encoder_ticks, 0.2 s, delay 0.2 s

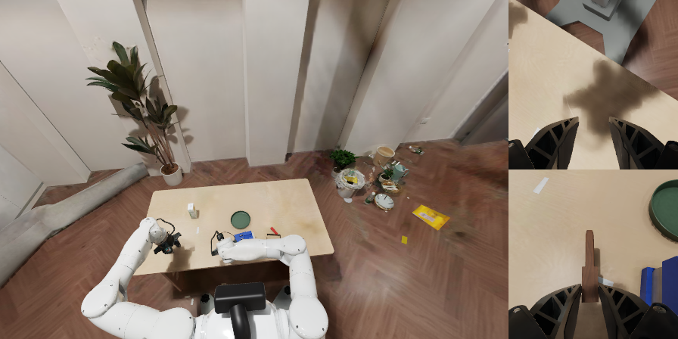R joints -20 -80 -8 -89 122 21 -64, 427 115 71, 45 20 -87, 42 -91 1, 16. L joints 15 -19 -3 -83 8 -45 -70, 416 372 125, 2 -17 -99, -55 82 -15, 30. Camera -78 -30 1257, 68 -5 -73, -7 -100 0
1821,1143,1955,1031,3441,2284,1322,16,2216,1834,2009,1102,2138,1530,1253,30

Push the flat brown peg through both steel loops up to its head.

1826,1264,1978,858,3469,2228,1227,0,2216,1834,2009,1102,2138,1530,1253,30
